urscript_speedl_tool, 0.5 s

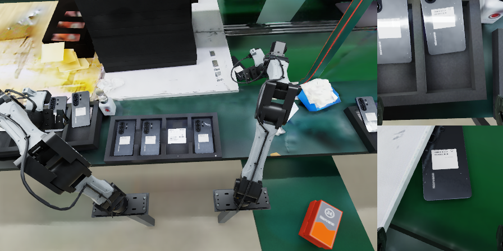R 292 808 743, -24 78 58, 90 -4 43, 94. L -507 679 404, 0 89 45, 100 -2 4, 97. Camera 880, -2 87 49, 100 2 0

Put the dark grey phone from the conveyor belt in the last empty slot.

speedl(in_tool([-0.005, 0.028, 0.058, 0.01, 0.00, -0.01]), a=5) # right
rq_move(8) # right
speedl(in_tool([0.000, 0.000, 0.000, 0.00, 0.00, 0.00]), a=5) # left
rq_move(0) # left
